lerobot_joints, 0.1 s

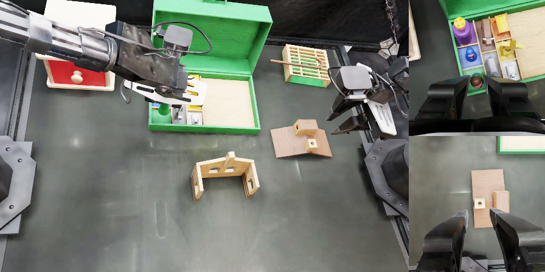R joints -19 -31 46 7 55 -24, 66 -221 151, 0 34 -94, 100 0 0, 27. L joints 12 5 27 34 51 -83, 163 113 87, 44 -13 -89, -26 -97 1, 18. Camera -260 191 700, 46 -21 -86, -10 -98 19
{"right_j1.pos": -19.2, "right_j2.pos": -31.3, "right_j3.pos": 46.5, "right_j4.pos": 7.4, "right_j5.pos": 55.0, "right_j6.pos": -23.5, "right_grip.pos": 51, "left_j1.pos": 11.5, "left_j2.pos": 5.0, "left_j3.pos": 27.0, "left_j4.pos": 34.3, "left_j5.pos": 50.7, "left_j6.pos": -83.2, "left_grip.pos": 34}

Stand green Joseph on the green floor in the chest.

{"right_j1.pos": -19.2, "right_j2.pos": -31.3, "right_j3.pos": 46.5, "right_j4.pos": 7.4, "right_j5.pos": 55.0, "right_j6.pos": -23.5, "right_grip.pos": 51, "left_j1.pos": 11.8, "left_j2.pos": 5.5, "left_j3.pos": 27.3, "left_j4.pos": 34.7, "left_j5.pos": 50.3, "left_j6.pos": -83.5, "left_grip.pos": 7}
